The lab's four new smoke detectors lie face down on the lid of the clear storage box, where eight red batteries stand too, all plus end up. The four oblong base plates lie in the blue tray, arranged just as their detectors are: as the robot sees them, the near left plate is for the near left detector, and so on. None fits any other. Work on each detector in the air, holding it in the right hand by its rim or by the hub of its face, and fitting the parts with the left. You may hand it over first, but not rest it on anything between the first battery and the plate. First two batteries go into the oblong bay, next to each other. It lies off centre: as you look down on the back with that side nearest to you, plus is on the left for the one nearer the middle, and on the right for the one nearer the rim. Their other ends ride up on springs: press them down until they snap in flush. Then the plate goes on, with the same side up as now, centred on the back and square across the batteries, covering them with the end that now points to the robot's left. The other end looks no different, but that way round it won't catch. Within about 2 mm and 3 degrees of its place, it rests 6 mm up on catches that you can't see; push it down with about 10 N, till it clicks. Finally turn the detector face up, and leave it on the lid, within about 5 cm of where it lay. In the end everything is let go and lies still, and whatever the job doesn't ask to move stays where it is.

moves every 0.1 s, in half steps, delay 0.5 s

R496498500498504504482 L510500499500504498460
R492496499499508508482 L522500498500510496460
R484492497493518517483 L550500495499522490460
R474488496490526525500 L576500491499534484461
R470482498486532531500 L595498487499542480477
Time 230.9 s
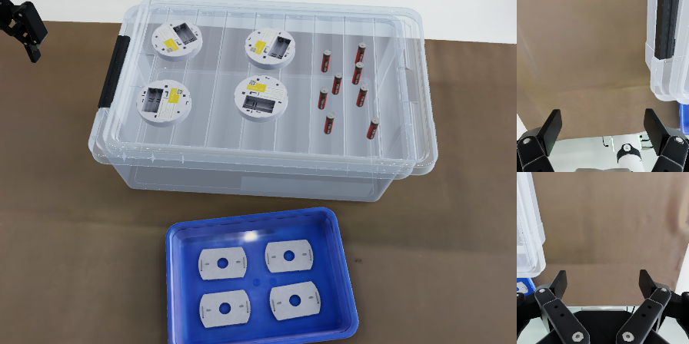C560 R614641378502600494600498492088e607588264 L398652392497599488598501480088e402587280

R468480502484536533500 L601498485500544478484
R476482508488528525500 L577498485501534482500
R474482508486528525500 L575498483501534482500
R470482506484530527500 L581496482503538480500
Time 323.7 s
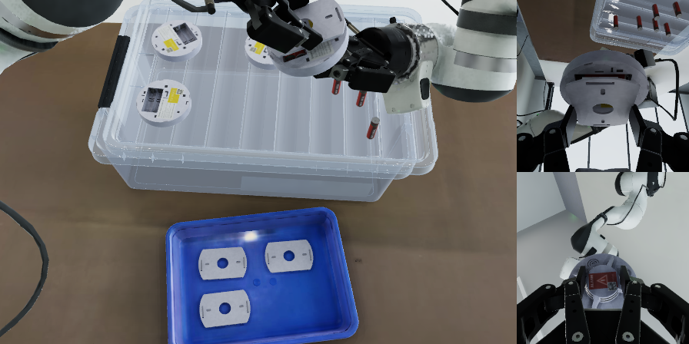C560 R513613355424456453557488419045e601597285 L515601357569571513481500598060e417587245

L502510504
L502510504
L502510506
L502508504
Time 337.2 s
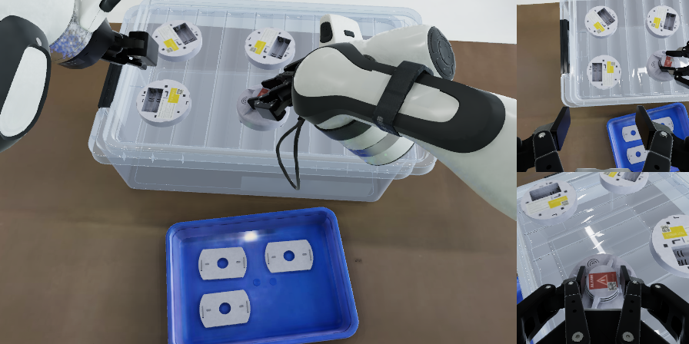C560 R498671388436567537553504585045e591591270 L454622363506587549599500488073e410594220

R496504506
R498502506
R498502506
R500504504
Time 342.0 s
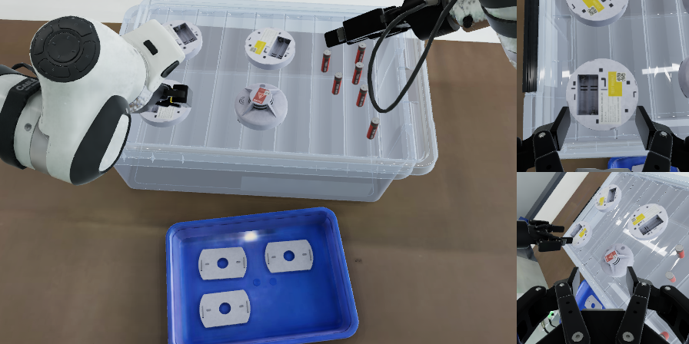C560 R529633384423561522560556557060e603585252 L457666381505587550599501489072e415587240

R598486473461516511500 L506504506
R599482475461516511500 L504498504
R597482477461516511500 L504492502
R595484479461514509500 L504492500
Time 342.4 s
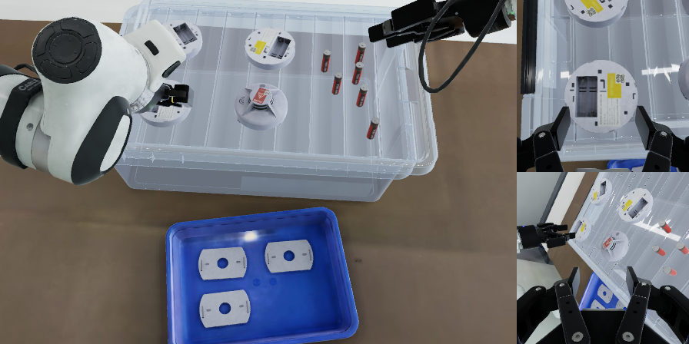C560 R544631381421559517560568543060e605585250 L458667382505587550599501489072e415587241

R569492485468512506500 L502494498
R561496490468510504500 L500498498
R554502494468510502500 L500500496
R554504496468508502500 L500500496
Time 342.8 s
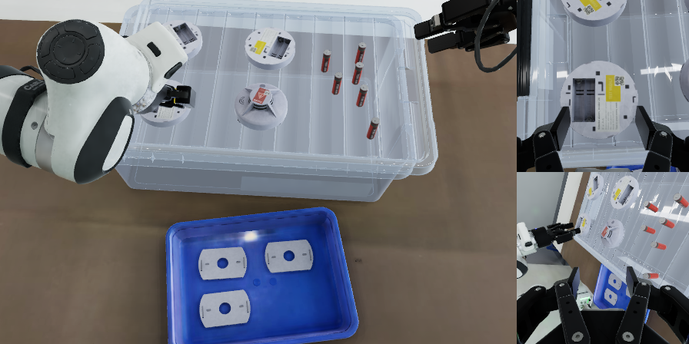C560 R559628378418556513557577527060e607585250 L458668383506587549599500488072e415587243

R554506498470508502500 L500500496
R548508501474506500500 L500500496
R540510501476506500500 L500500496
R534510502476506500500
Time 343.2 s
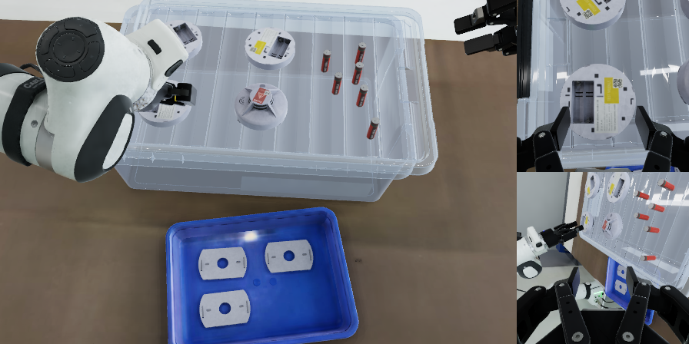C560 R570625375416553510554583513060e609585250 L459667383506586550599500488072e415587243

R532510500472506500500
R532510500470506500500
R532510500470508500500
R532510502470508500500
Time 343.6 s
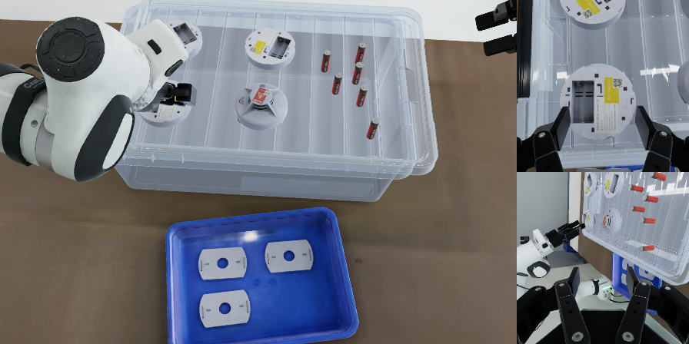C560 R576624375415552509552585506060e610585252 L459668383506587550599500488072e415587243

R526510502476506500500
R520510501482504499500
R514512501486502499500
R512512501486502499500
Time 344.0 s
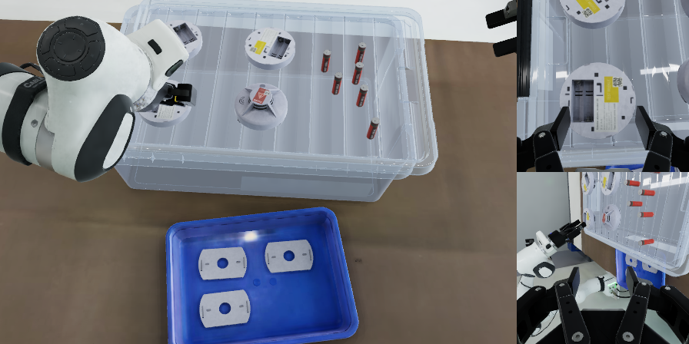C560 R579623374414551506551586498060e610586254 L459668383506587549599500488072e415587243

R512510501488502499500
R512510501488502499500
R510510503490502497500
R508508501494502496500
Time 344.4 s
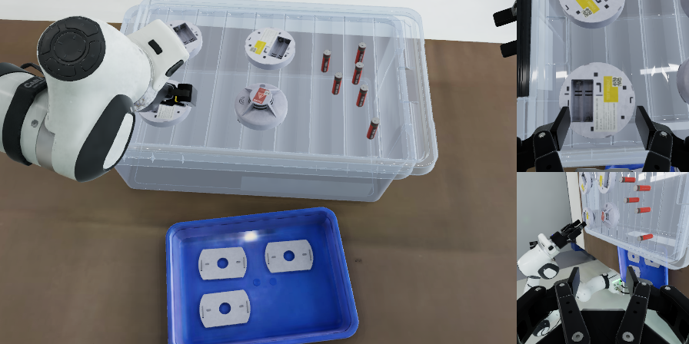C560 R581623374414550505550586492060e611586255 L459668383506587549599500488072e415587243

R504506500
R502504498
R502504496
R502504496
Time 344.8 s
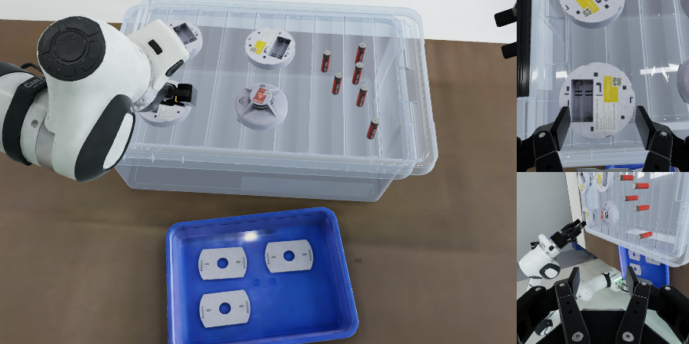C560 R582623375413550503549586488060e611586256 L459668383506587549599500488072e415587243

R500504496
R498502496
hold
hold
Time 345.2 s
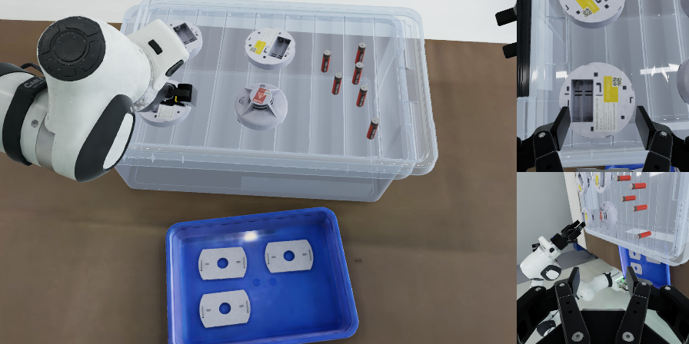C560 R582624375414550503549586486060e611586257 L459668383506587549599500488072e415587243

hold
hold
hold
L504504504
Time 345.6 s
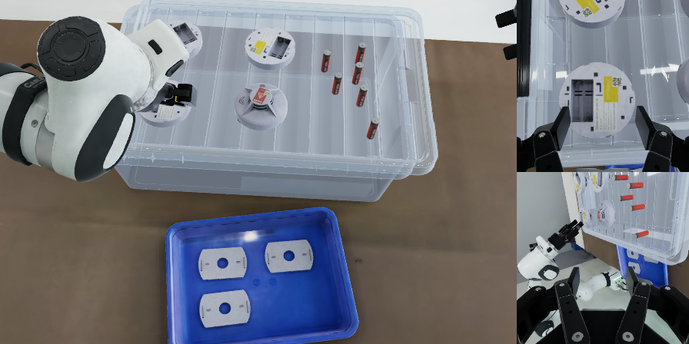C560 R582624375414551503551585486060e611586257 L459668383506587549599500488072e415587243

L511508509
L521516521
L532526530
L532536532
L528544534
L520542535
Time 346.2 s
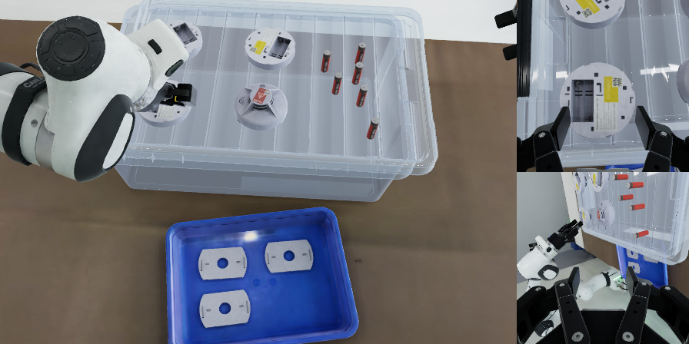C560 R582625375414551503551585486060e611586257 L459667383506587550599500488072e415587243

L514536531
L512524527
L512516525
L512512523
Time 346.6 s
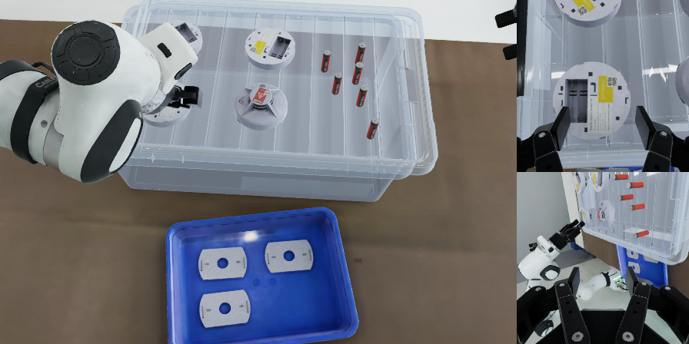C560 R582624375414551503551585486060e611586257 L461669383504587550599502489072e415586244

L511510521
L511510521
L509510519
L507508516500500498460
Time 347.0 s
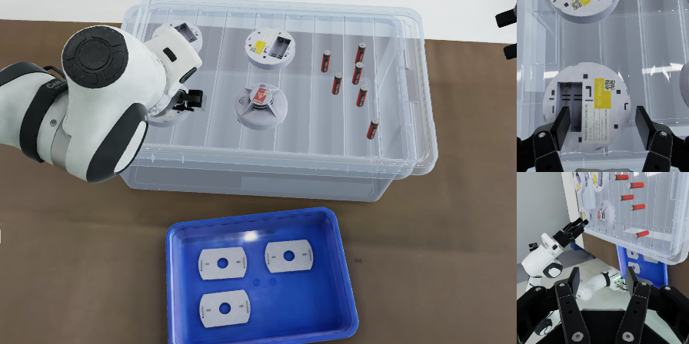C560 R582624375414552503551585487060e611586257 L462673384504587549599501489072e415586248

L505506510498500500460
L502502504498500500460
L502498500500500500460
L500498494500500500460
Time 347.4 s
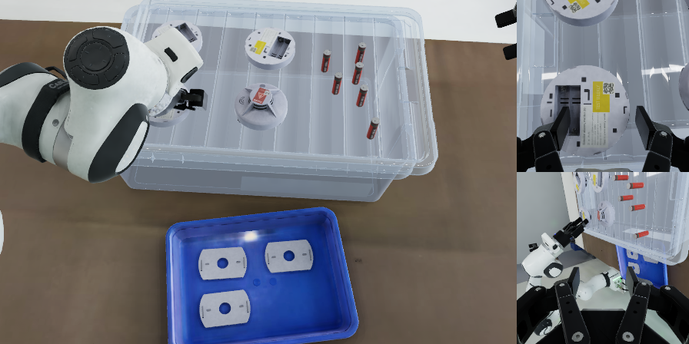C560 R582624375414552503551585486060e611586257 L462674386505587550599501489072e416586249

L498498494500500502460
L498498494500500502460
L498498494
L498498494
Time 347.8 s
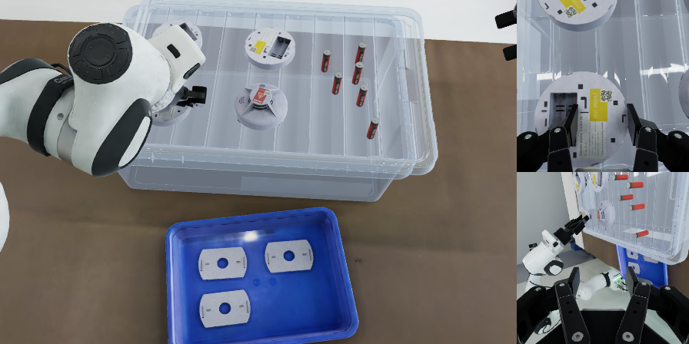C560 R582624375414551503551585486060e611586257 L463675388506587549599500488054e416586252

L498498494
L498498494
R492502499494502502510 L498488494
R484506497490504505510 L498478494
R464512494481510509510 L498452494
R445516494473514514500 L498424496
R433514491467518516500 L504402494502500496490
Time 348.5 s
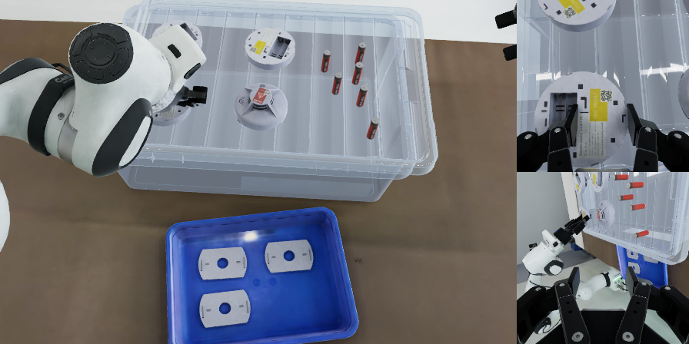C560 R582624374414551503551585486060e611586257 L463675388506587549599500488054e416586252

R429512491465518518500 L509390489503504492490
R439506490471516518500 L513402485501506490490
R445502492473516518500 L525408480503510484490
R449500493473516518500 L535412478503512480490
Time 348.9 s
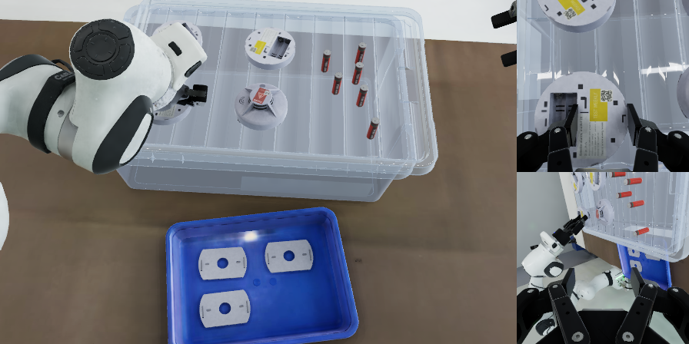C560 R580626374414551502550585480070e611586256 L464673388505587549599501488054e416586251

R449500493473516518500 L542410475502514476490
R462496497481512515500 L533432480503512482490
R462498497481512515500 L535430478503514480490
R458496499477512516500 L541428477502516476490
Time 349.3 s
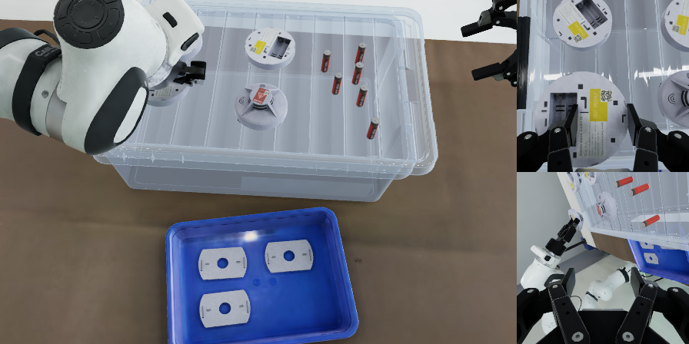C560 R571630372411546500543582463070e610586255 L465659388506586550599499489054e415586247

R452498497473514516500 L546418475504518472490
R460496499479512513500 L537430479502514478490
R458496499479512513500 L540430475504514478490
R456496499477512516500 L548428473504516474490
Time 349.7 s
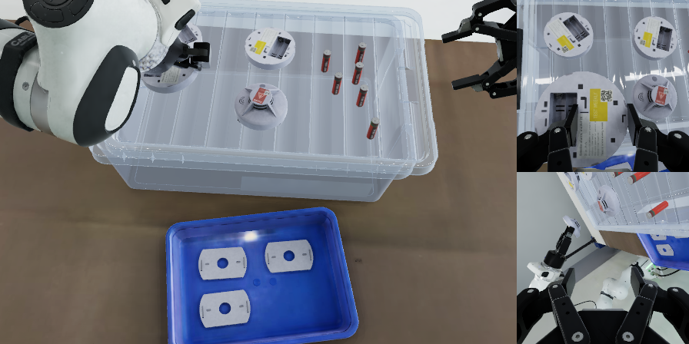C560 R565633371409542500536579450070e609586254 L470648385516584552599490486054e413586243

R452496497473514518500 L558422470504518470490
R462494501481510515500 L543438477504516478490
R462496499479510513500 L550448474504516478490
R458494499477510516500 L562458472506516474490
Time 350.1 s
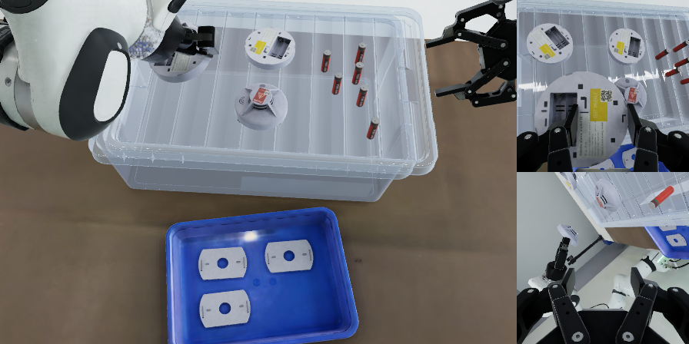C560 R559635370407538500530574440070e609585253 L476638383527581552596479482054e410586240

R452496499471512516500 L578458467506518470490
R462492503479510513500 L558466476506514478490
R462494503479510513500 L558474476506512478490
R460492503477510516500 L565476478508512473490
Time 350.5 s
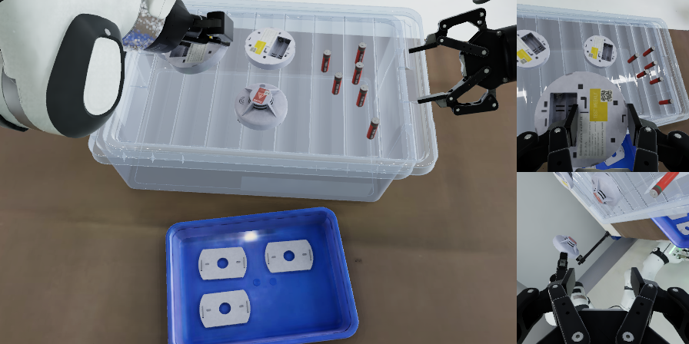C560 R553637369406533499524567430070e608585253 L484629379539576552592469476054e408587239

R456494501473510516500 L578476473508514469490
R462494503479510513500 L563486480508512475490
R460496505477510514500 L565490482506512478490
R456496505475510516500 L569488483506512476490
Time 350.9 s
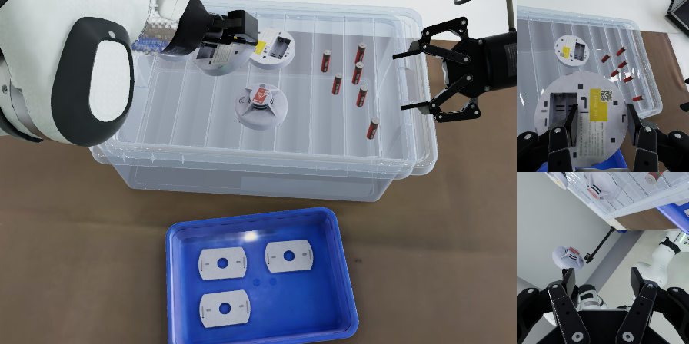C560 R548639367404529499519559421070e608585253 L494624374550571549587460471054e406587238

R452496503471510518500 L577486483506512472490
R444496504465510518500 L571490487506512474490
R436494504459510521500 L562492492506510478490
R436478508455508521500 L536496504505506486490
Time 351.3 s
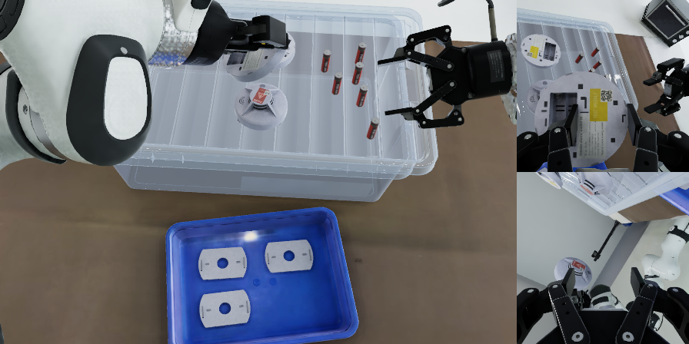C560 R542641366403525499514549414070e607585253 L505621369560564548580451466054e404586239

R443466512457508521500 L519498511505504492490
R457464519465506518500 L507496518504502494490
R467464522473506516500 L501494518504500494490
R474464524477506514500 L503494518504500494490
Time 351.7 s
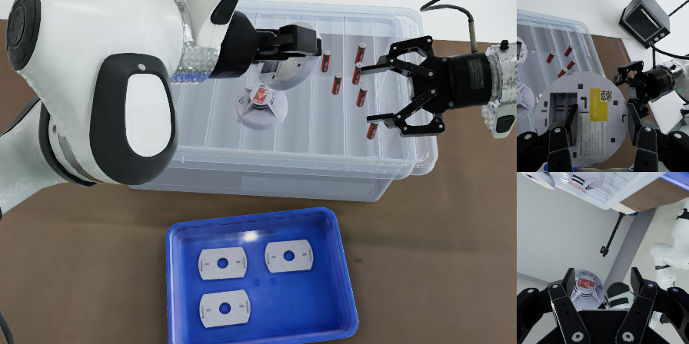C560 R535642364402519499508536407070e606585253 L516619364570556545572442461054e403586241

R476464524479504513500 L503494518506500494490
R476466524483504513500 L505496514504502496490
R478466524485504511500 L505498510
R482468525489504511500 L504498506
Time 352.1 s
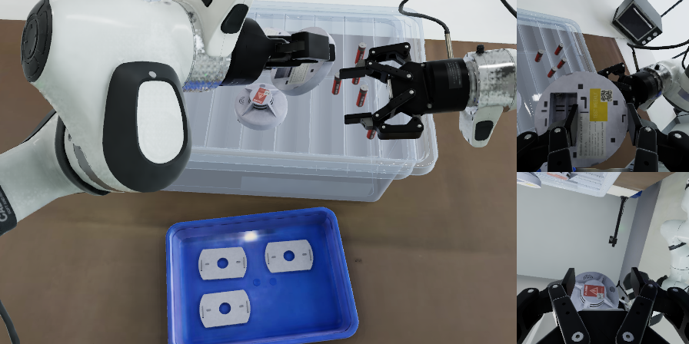C560 R528640362401513498504517402070e605585253 L519619362572554544569441459054e403586243

R482468525491502511500 L502496504
R482464525491502511500 L502496500
R482464525491502511500
R486468525493502511500
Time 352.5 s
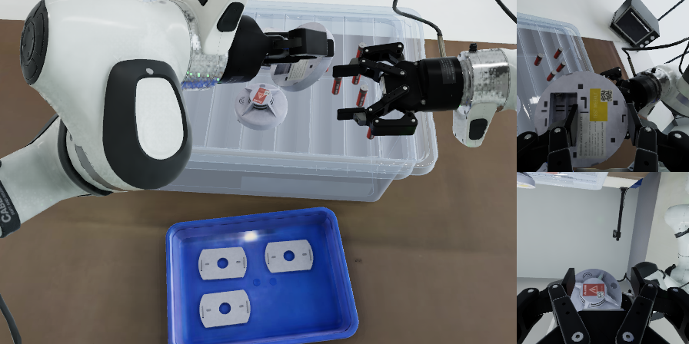C560 R525638362400509498502507400070e605585253 L519619364573551545568439459054e403585244

R488472525495502508500
R490474527499502508500
R492474527499502508500
R492474527499502508500
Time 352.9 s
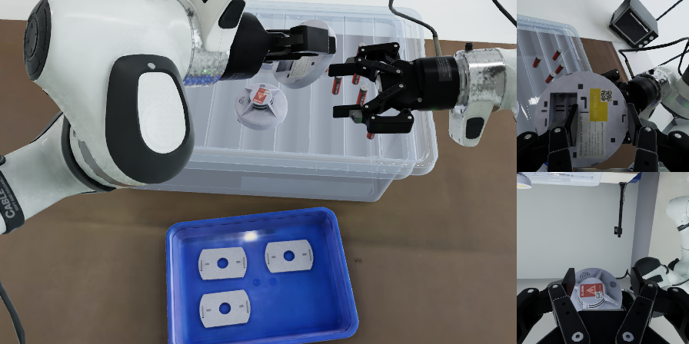C560 R523637362400508498502502400070e605585253 L519618365573551545568439458054e403585245

R494482522498502506500
R495492518
R497500514
R501504510
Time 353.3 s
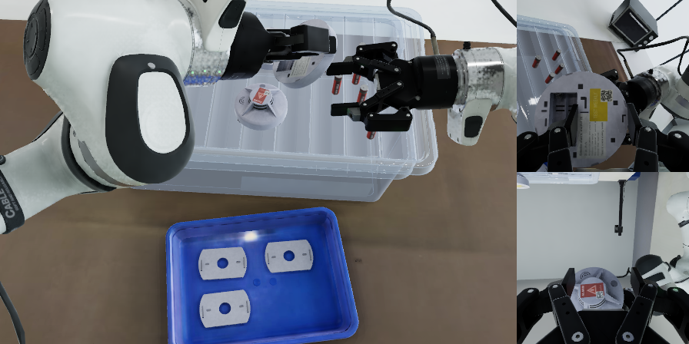C560 R523635362400507498501499400070e605585253 L520618365574551545567439458054e403585245

R502502506
hold
R504498496
R502496494
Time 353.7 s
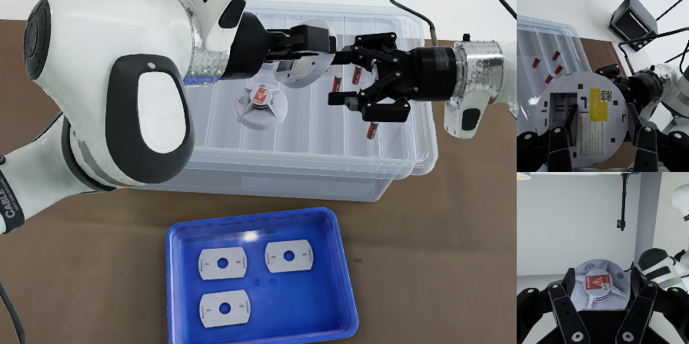C560 R521632364400504500500499400070e605585254 L520618365574551545567439458054e403585245

R502498494
R502496494
R502498494
R502498494
